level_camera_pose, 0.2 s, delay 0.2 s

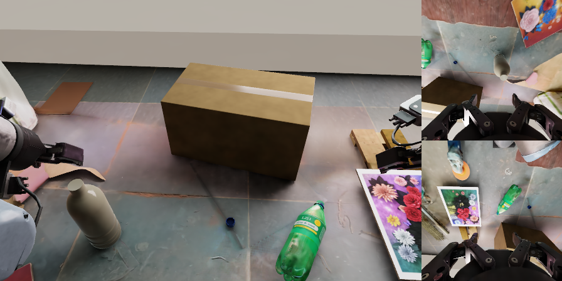R 369 440 366, 4 88 47, -100 1 6, 88. L -342 429 401, 4 85 52, -100 3 2, 88. Camera 866, -3 69 72, 100 5 0
R592610341504588547400501506088 L414607350504585552400503502088

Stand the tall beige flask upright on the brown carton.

L410625359507576565400504505088
